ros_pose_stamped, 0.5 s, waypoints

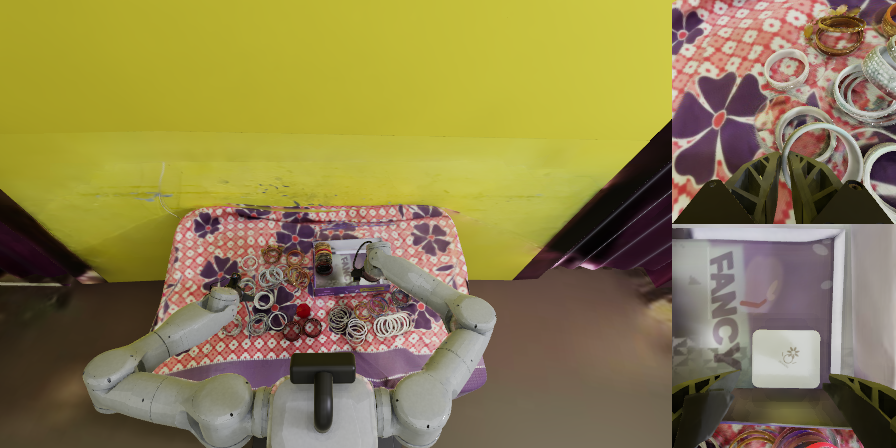R 481 -161 64, 21 3 -98, 8 -100 -1, 73. L 448 320 51, 59 4 -81, -18 -97 -18, 5. Camera -99 -5 1279, 56 -2 -83, -1 -100 3
right_pose: {position: {x: 0.4806, y: -0.1615, z: 0.0639}, orientation: {x: -0.993, y: -0.039, z: -0.109, w: 0.012}}
right_gripper: {position: 0.0732}
left_pose: {position: {x: 0.4482, y: 0.3196, z: 0.0509}, orientation: {x: -0.944, y: 0.113, z: -0.303, w: 0.058}}
left_gripper: {position: 0.0047}

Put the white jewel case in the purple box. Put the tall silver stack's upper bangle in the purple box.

right_pose: {position: {x: 0.4799, y: -0.2136, z: 0.1319}, orientation: {x: -0.956, y: -0.150, z: -0.244, w: 0.056}}
right_gripper: {position: 0.0786}
left_pose: {position: {x: 0.4612, y: 0.3064, z: 0.0950}, orientation: {x: -0.965, y: 0.069, z: -0.250, w: 0.038}}
left_gripper: {position: 0.0000}
